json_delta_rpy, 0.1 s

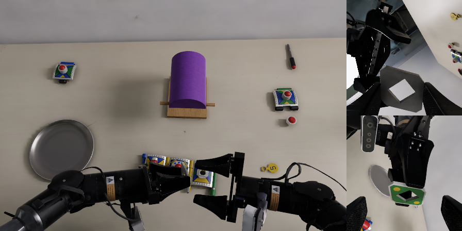R 140 -41 267, 19 97 -13, 63 -2 78, 84. L 151 2 264, 17 -97 -20, 55 26 -79, 45. Camera 10 -1 872, 43 3 -90, 1 -100 -3

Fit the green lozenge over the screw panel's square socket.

{"right": {"position": {"x": 0.9, "y": 3.6, "z": -0.1}, "rotation": {"roll": 0.1, "pitch": -0.1, "yaw": -0.1}, "grip": 0.85}, "left": {"grip": 0.00}}
